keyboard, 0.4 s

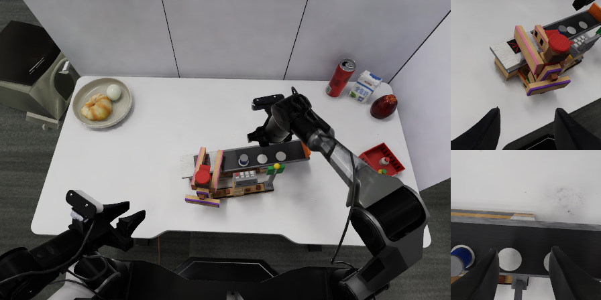R 116 698 354, -6 98 20, 97 1 23, 37. L -207 598 130, 51 64 58, 85 -25 -46, 40. Camera 859, -1 91 42, 100 1 0

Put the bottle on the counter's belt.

R> d50 f3 w21 e11 L> x1
